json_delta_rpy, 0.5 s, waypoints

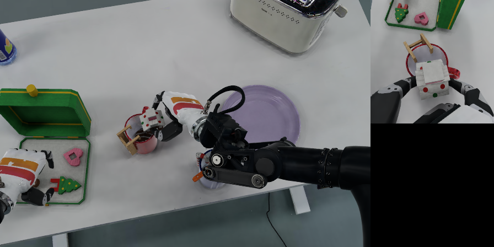R 496 21 107, 7 67 -74, 100 -6 4, 30, tips -8 105 204, -9 159 209, -16 119 145, -37 124 145, -55 128 144. L 409 265 96, -4 -20 -98, 98 -19 0, 48, tips -16 110 186, -12 185 187, 1 134 131, 21 141 129, 39 150 128. Camera 148 9 948, 37 -7 -93, -18 -98 0

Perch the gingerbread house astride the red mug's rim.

{"right": {"rotation": {"roll": -0.1, "pitch": 0.0, "yaw": 0.1}, "grip": 0.45, "thumb": {"thumb_x": 0.1, "thumb_y": -4.2, "thumb_z": 0.5}, "index": {"index_x": 0.0, "index_y": 4.1, "index_z": 1.4}, "middle": {"middle_x": 0.0, "middle_y": 0.0, "middle_z": -0.2}}, "left": {"position": {"x": 0.0, "y": -0.6, "z": -0.3}, "rotation": {"roll": 0.5, "pitch": -0.1, "yaw": 0.4}, "grip": 0.48, "thumb": {"thumb_x": 0.0, "thumb_y": -0.9, "thumb_z": 0.0}, "index": {"index_x": -0.1, "index_y": 0.9, "index_z": 0.2}}}
